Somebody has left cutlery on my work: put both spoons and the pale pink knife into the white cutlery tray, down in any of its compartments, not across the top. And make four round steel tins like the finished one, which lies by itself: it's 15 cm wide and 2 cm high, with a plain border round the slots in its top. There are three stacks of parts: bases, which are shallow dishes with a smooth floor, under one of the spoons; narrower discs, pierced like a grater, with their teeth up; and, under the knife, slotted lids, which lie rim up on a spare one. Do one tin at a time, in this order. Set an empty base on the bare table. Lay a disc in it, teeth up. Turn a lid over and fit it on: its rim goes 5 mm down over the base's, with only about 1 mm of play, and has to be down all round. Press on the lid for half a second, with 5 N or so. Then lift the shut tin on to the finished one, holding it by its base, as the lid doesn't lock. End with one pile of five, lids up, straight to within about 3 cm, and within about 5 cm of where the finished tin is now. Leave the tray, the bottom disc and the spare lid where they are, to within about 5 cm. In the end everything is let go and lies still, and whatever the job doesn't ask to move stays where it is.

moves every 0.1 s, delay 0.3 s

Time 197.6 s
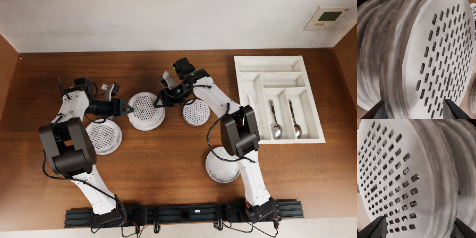C569 R483714344428567483559572537047 L456713338573566515568427490042

R483496486497494508500 L511508498499501492500
R484494486497494508500 L511506499499501492500
R484493486497494508500 L511505499500501492500
R485494487497495508500 L508507499499501494500
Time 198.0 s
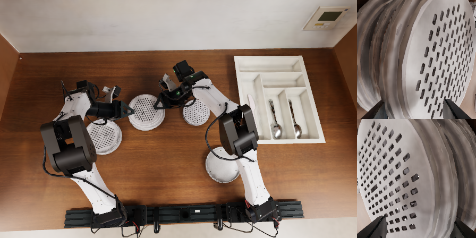C569 R483717344428568482559572537047 L456716338573566515568427491042

R486495488498495507500 L505508498499501495500
R496501495499498504500 L497512497498500499500
R507506503500500501500 L488516496497499503500
R513502505500501500500 L482514499498499504500
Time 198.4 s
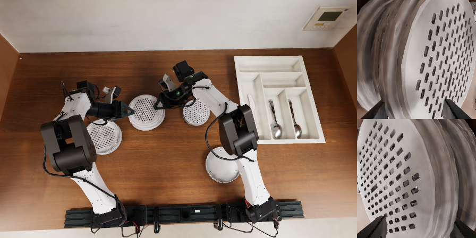C569 R483717344428567483559572537047 L456717338573567515568427491042

R520498508501502499500 L476512502499499505500
R523499507501501499500 L476509501500500504500
R525500506 L476504500501499502500
R527495508 L478498498
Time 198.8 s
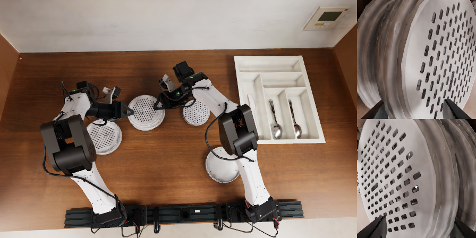C569 R483717344427566482557573537047 L455718337573567514569428491042

R528489511502502498500 L479493498502500501500
R528481512502502498500 L480484500
R526472513504502498500 L480476502504500501500
R520469516506502500500 L484477503504499501500
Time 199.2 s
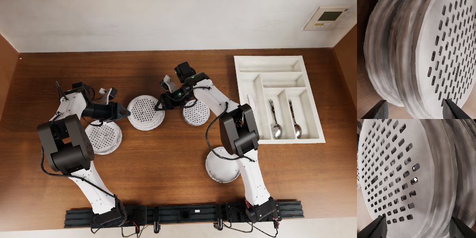C569 R485717342427565479556574537047 L451716336573567513568428492042

R514466519509502501500 L486479505505499502500
R512469519509502501500 L488485505505499502500
R512471519509502502500 L488487506505499502500
R512473519509502502500 L489490505505499502500
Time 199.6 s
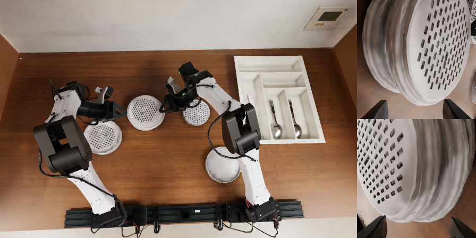C569 R489717340430566475559574532047 L449712335574567511567426493042

R512474518509502502500 L489491505505499502500
R512474518508503501500 L489491504505498502500
R512474518508503501500 L489491504504498502500
R510477516508502501500 L490492504504499502500
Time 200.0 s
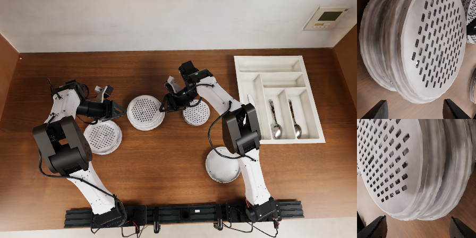C569 R489716340430567475558574533047 L449711335574567511567427492042

R506485510505501501500 L494495504503499501500
R502496503 L497499501
R501504499
R500505499
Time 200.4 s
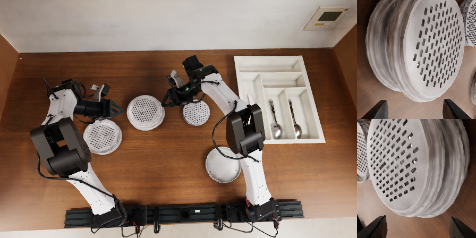C569 R492709345428567482558572537047 L447709336573567515569428490042

R500505499
R500505499
R500504499
R500504499
R500504499
R500504500
R500504500
R500504500
R500504500
R500504500
R500504500
R500504500
R500503500
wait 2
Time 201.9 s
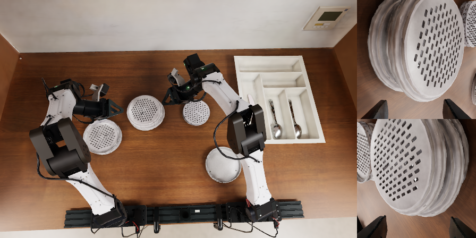C569 R492709345428567482558572537047 L446708336573567515569428490042

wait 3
R503499494499501498500
R507499489499502496500
R519497473497504488500
R529489460496507482500
R534477454498509479493
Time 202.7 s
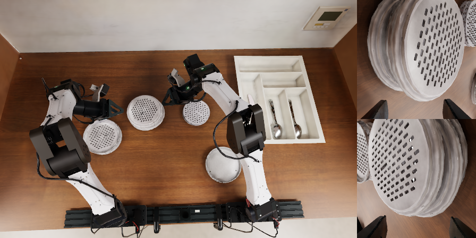C569 R493711344429568480559572536047 L446709336573567515568428491042

R536473452500510477493
R537479447500510475500
R539487444500511473500
R543490441501512471500
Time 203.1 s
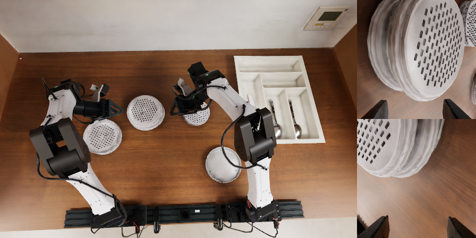C569 R504708331442579481574561527041 L446709336573567515568428491042

R546490440503514470500
R545490445506514472500
R543491451507513474500
R540494458508513477500
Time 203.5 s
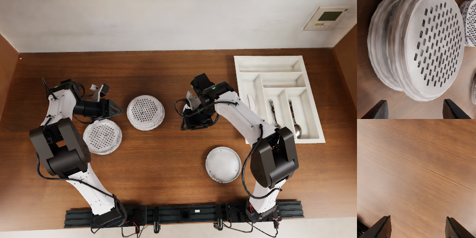C569 R515704311464591482590539520041 L446709336573567515568428491042

R537496461508512479500
R534496465508511481500
R532496468509510483500
R526498478508509487500
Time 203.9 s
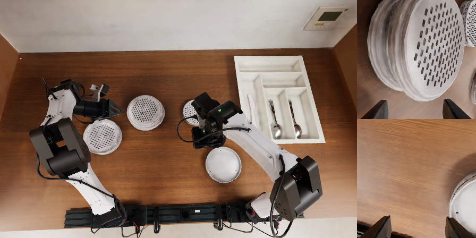C569 R526701296484598489598517512041 L446709336573567515568428491042

R520499485507507490500
R514501492505505493500
R511502494503504495500
R509501495503503496500
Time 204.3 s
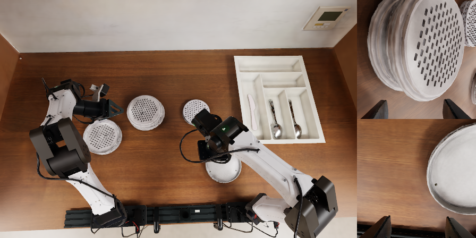C569 R532699288495600495600505507041 L446709336573567515568428491042

R508501495503502497500
R508501495502501497500
R508501495502501497500
R505500497502501498500
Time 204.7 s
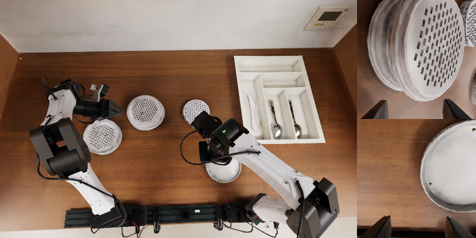C569 R533700288498600496600503504041 L446709336573567515568428491042

R503500498
R502500499
hold
hold
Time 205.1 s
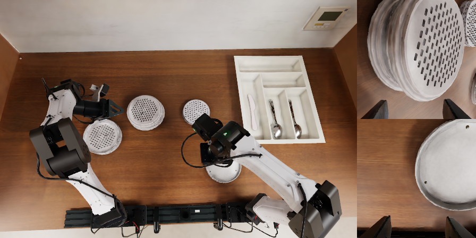C569 R534700287500600498600500504041 L446709336573567515568428491042

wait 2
R499505500
R499510500
R498522501
R496532504
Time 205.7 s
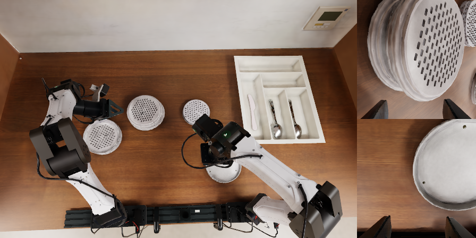C569 R535700286500600498600500503041 L446709336573567515568428491042

R497540502
R499542499498499498500
R501538498497499498500
R501532499
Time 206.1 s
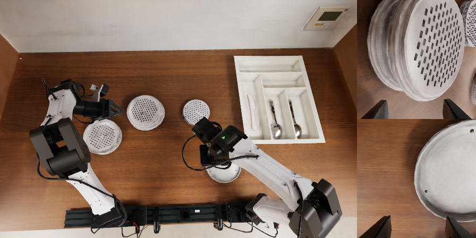C569 R534709287499600500600501503041 L446709336573567515568428491042

R501527499
R501522499
R501519500
R500514500
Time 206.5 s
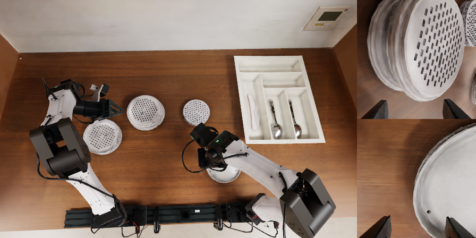C569 R534719287500600499600501503041 L446709336573567515568428491042

R500513500
R500512501
R500513500
R501514500
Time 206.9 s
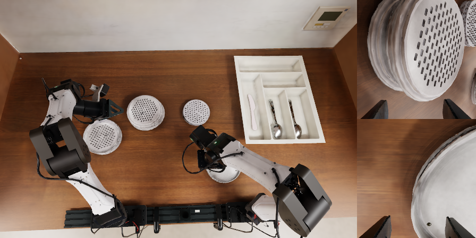C569 R534723286500600499600500503041 L446709336573567515568428491042

R500512500
R500511500
R500508500
R500507500
